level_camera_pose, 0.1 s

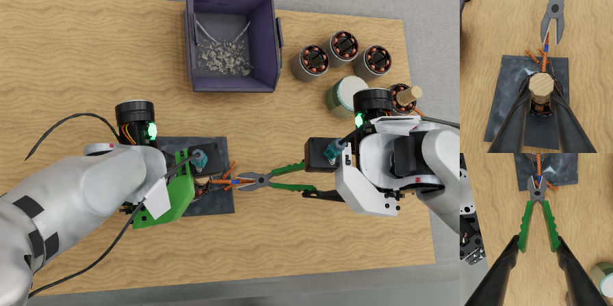R 294 586 116, -36 93 0, 1 0 100, 36. L 176 639 116, 79 60 13, 17 0 -99, 18. Camera 712, 31 93 21, 95 -32 0
R574647279464593500501500600036 L544660279579560513517500401018

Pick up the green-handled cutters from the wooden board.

R571644280477597500498499600033 L543661279578561513517500401005
